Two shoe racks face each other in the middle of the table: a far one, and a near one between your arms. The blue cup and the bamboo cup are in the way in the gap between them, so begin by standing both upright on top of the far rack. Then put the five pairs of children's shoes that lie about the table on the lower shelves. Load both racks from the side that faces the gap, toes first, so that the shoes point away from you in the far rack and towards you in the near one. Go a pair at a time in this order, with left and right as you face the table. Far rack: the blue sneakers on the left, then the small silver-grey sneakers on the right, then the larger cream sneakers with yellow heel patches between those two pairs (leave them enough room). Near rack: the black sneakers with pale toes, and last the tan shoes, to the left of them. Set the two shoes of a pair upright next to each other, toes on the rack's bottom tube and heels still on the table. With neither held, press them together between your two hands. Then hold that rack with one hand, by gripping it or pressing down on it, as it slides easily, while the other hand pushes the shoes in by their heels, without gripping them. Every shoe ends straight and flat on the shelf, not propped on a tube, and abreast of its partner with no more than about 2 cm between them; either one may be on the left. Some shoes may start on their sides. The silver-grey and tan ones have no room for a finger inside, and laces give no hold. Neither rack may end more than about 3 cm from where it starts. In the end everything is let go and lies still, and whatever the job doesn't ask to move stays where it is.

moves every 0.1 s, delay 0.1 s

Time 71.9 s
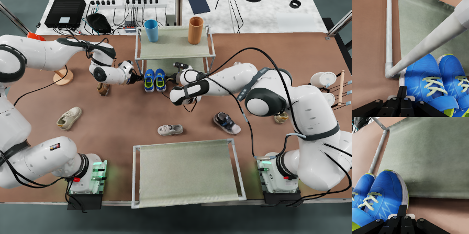C570 R478727409445567549583552521000e580622322 L441726406539579548591458494000e352601329

R514496501 L486500498
R522493500 L479498494
R527481493 L477493480500500501500
R528469485 L477489465
R529451475 L483481443504499508516
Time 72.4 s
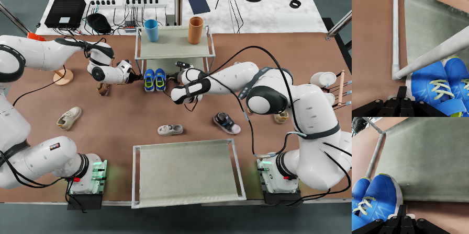C570 R482727411445567550582554518000e582620323 L437726406538579548591458495000e352600328

R530437467499496498500 L487474429507497514516
R531427463498496496500 L502472422512494523516
R535424462496496495500 L513470420516492530500e574421437
R536425467493496494500 L525475431518491533500e587437449
R538426474491497493500 L534479444520492533500
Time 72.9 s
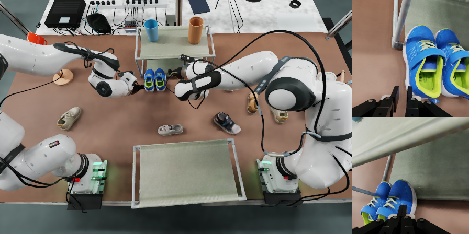C570 R486706405444567549582554519000e589603318 L441721384520581555597478497016e357587318

R537430491490497491500 L542486463519494529500
R534433503490498491500 L549495477516495524500
R529446520490499491500 L550508490509496515500
R523459535490500491500 L549522500502497508500
R516481545492500492500 L544536513496497503500
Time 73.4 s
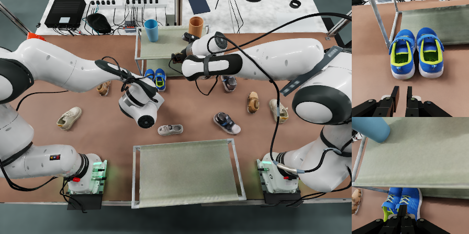C570 R493680407448577537585550516000e595585304 L458714369489566574599512504016e385581313

R512499550494500493500 L539544521494497501500
R506512541497500494500 L527541523494498500500
R503520532499500495500 L520533522495499500500
R502518521500500497500 L514522516497500499500
R504512513 L511512511
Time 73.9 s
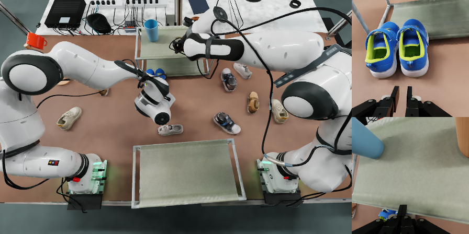C570 R495678420452582531588546513000e593589309 L468725374484569571599515507016e393593323

R506505508 L510506507
R508500506 L509503505
R510499505 L509503504501503499500
R510500504 L509503504501503499500
R509501503 L508504503
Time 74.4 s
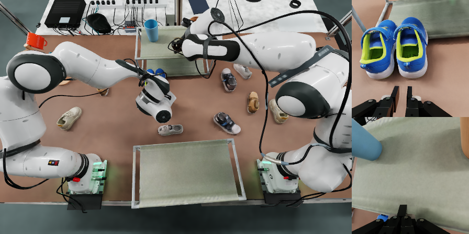C570 R495679422453582531588545513000e592592310 L469725375485569571599515507016e393595325

R506501500 L506505502
R502500498 L504504501
R500499497 L502503501
R500499497
R500499497
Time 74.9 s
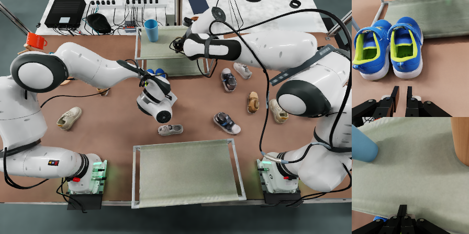C570 R496680423454583531589544513000e593592311 L471727376487569571599514505016e393597326

R501499498 L499498500
R502499499 L499498500
R502499499 L499498500
R502499499 L499498500
R502499499 L499498499
R501499498 L499498499
R501500498 L499498499
R501501498 L499498499
R501501498 L499498499
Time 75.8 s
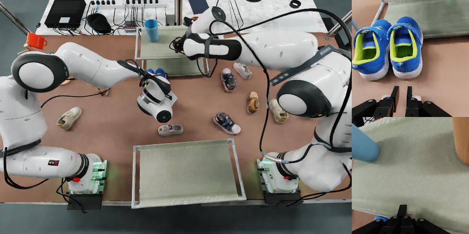C570 R496679422454583531589545513000e593592311 L471727376487569571599514505016e393597326

R501501498 L498498500
L498499500
L498499500
L498499500
L498499500
L498499500
L498499500
R500504501 L498499500
R500509501 L498499499
R500513501
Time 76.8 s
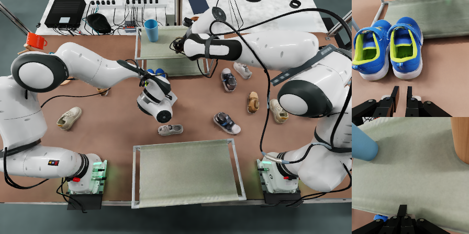C570 R497680422454583530589544513000e593591311 L471727376486569571599514505016e393597326

R499516502
R498515504
R497514505
R497513507 L500500503
R497514508 L499503507
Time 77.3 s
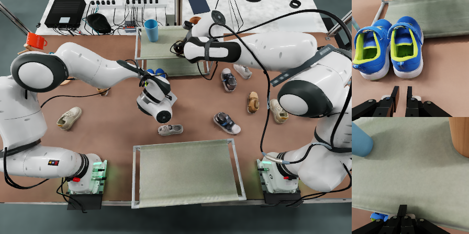C570 R497683420455584530589544512000e593591311 L470727376486569571599514505016e393597326

R497516507 L499506512
R497518506 L499510516
R497518504 L500511519
R497519502 L502512521
R497519501 L505511523
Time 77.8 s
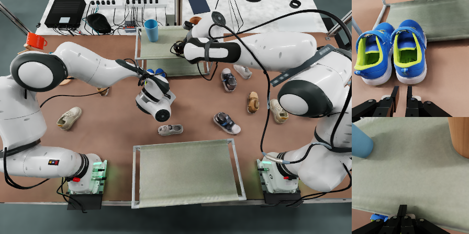C570 R497683421454583531589544512000e593591311 L468726379486568572599515505016e392597326

R498520500 L506510524
R498519500 L507509524499501499500
R498519499 L507509524
R498519499 L506509525
R498519499 L505509526499500499500
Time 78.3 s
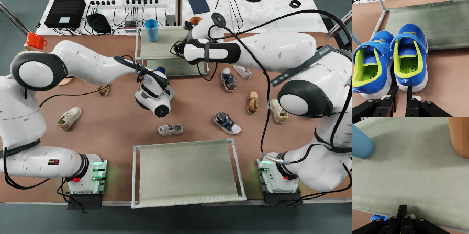C570 R497683421454583532589545512000e593591311 L468725386486567573599515505016e391598327

R498519499 L505507523
R498519498 L506506520
R498518498 L507508515
R498515498 L507510511
R498513497 L507511508
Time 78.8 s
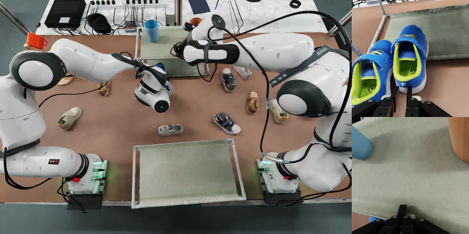C570 R497685421454582533589545513000e593592311 L467723391486566574599515505016e390598327

R498513497 L506512507
R498513497 L506512507
R498513497 L506512506
R498513497 L505511504
R498513497 L504509502
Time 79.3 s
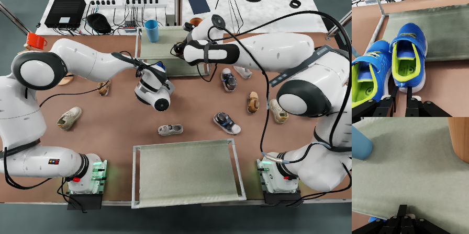C570 R497685421454582533589545513000e593592311 L468725393487567573599514505016e390599328

R498513497 L504505500
R498513497 L503500498
R498513497 L502496498
R498513497 L501495498
R498513497 L500495498
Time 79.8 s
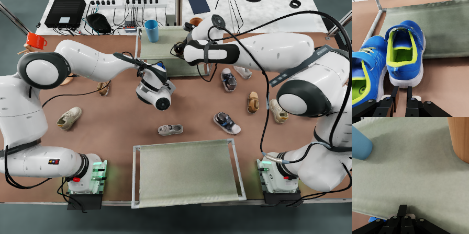C570 R497685421454582533589545513000e593592311 L469727393487568572599514505016e390602330

R498513497 L498495499
R498513497 L497495500
R498513497 L496495501
R498513497 L496495501
R498513497 L496495501
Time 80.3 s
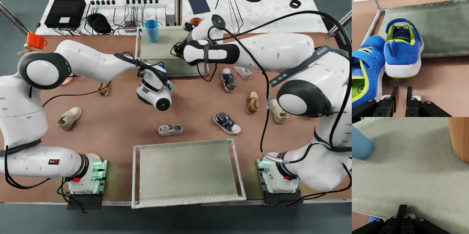C570 R497685421454582533589545513000e593592311 L470727393487568572599514504016e391602330

R498513497 L497496500
R498513497 L497498499
R498513497 L497499497
R498513497 L497501497
R498513497 L498501497
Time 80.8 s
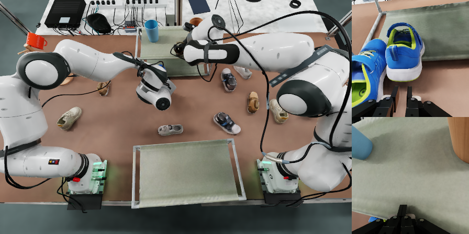C570 R497685421454582533589545513000e593592311 L469726394487568573599514504016e391601329

R498513497 L498500497
R498513497 L499500498
R498513497
R498513497
R498513497
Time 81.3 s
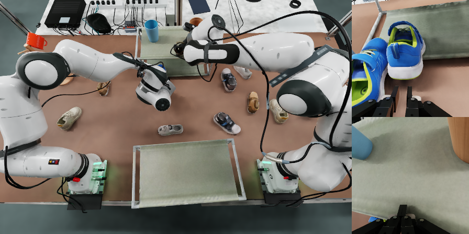C570 R497685421454582533589545513000e593592311 L469726393487567573599515504016e391600329

R498513497
R498513497 L499497502501500499500
R498513497 L499494504
R498513497 L499492509
R498513497 L499491513
R498513497 L499495517501501499500
R498513497 L500499519
R498513497 L502504522
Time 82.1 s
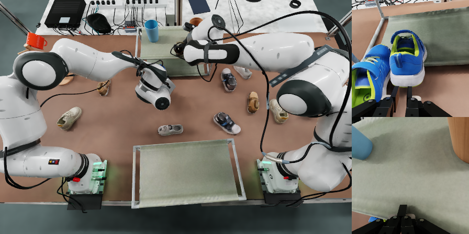C570 R497685421454582533589545513000e593592311 L468723396486566574599515505016e390599328

R498513497 L504507524500502499500
R498513497 L506509526
R498513497 L507511527
R498513497 L509512524499503501500
R498513497 L510513521499503503500
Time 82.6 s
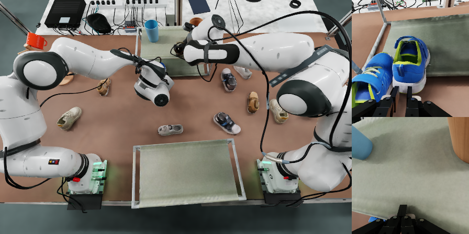C570 R497685421454582533589545513000e593592311 L466722402486564576599514507016e390599328

R498513497 L511514516498503502500
R498513497 L511515512498503502500
R498513497 L510516509498503501500
R498513497 L510515509498503501500
R498513497 L509515508498503501500
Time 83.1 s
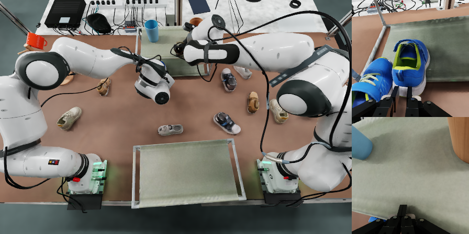C570 R497685421454582533589545513000e593592311 L466722404485563576599516506016e391600329

R498513497 L509515509498503501500
R498513497 L508515507
R498513497 L506514504
R498513497 L504511501
R498513497 L503507498
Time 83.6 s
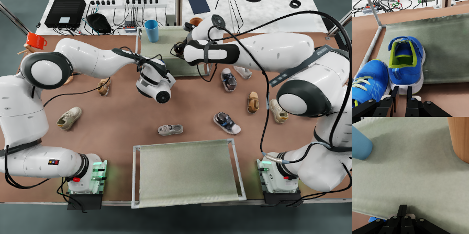C570 R497685421454582533589545513000e593592311 L468724407486564576598517504016e391603331

R498513497 L501504497
R498513497 L501503497
R498513497 L501502497
R498513497 L501502497
R498513497 L501502498
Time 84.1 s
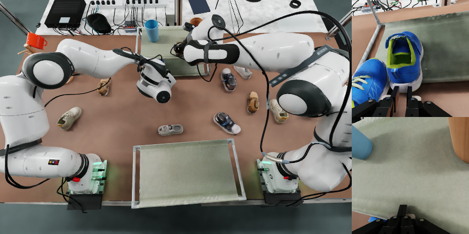C570 R497684421454582533589545513000e593592311 L468725407486564576598517504016e391604331

R498513497 L500502498
R498513497 L500501498
R498513497
R498513497
R498513497
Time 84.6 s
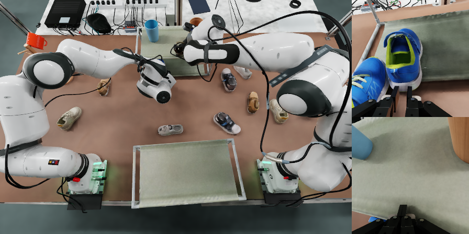C570 R497684421454582533589545513000e593592311 L469725407486564575598517503016e391605331

R498513497 L498499502500500502500
R498513497 L496499504500500504500
R498513497 L494498509500500509500
R498513497 L492497514500500513500
R498513497 L491497519501499517500
R498513497 L491498520501497519500
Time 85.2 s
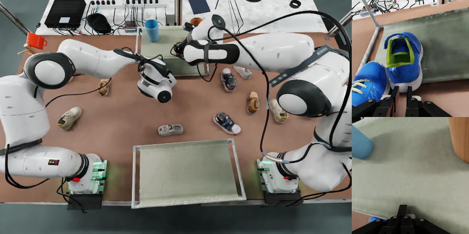C570 R497684421454582533589545513000e593592311 L468725409483562576597526500016e393606332

R498513496 L492499519501496520500
R498513496 L493497519501496521500
R498513496 L494494518501496519500
R498513496 L494492518500496517500
R498513496 L494491518500496512500
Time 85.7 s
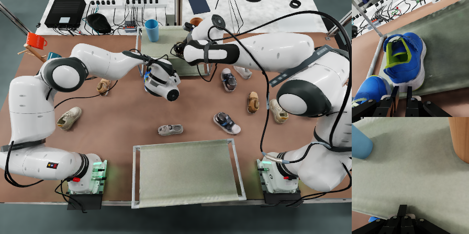C570 R497684421454582533589545513000e593592311 L467726416471557577589546500016e399612333

R498513496 L494490519500496508500
R498513496 L493489518501496504500
R498513496 L494489516501496503500
R498513496 L495488510501497502500
R498513496 L497488506501497502500
